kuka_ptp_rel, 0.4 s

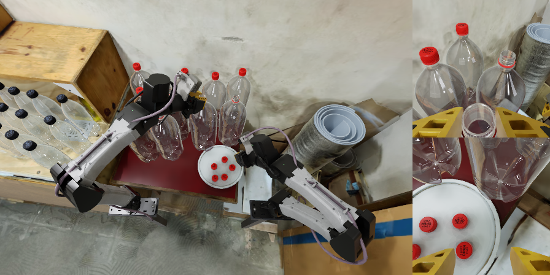R joints 37 49 37 -37 4 4, 210 -161 150, 56 35 -75, 53 -85 0, 43. L joints -36 78 82 -24 18 4, 314 20 379, 55 -77 -33, -81 -59 3, 25. Camera -145 -4 913, 49 0 -87, 2 -100 1

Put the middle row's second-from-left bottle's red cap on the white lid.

R: GRIP(44.4)
L: PTP_REL {A1 2.27, A2 2.42, A3 0.73, A4 1.60, A5 1.90, A6 0.56}
L: GRIP(18.4)
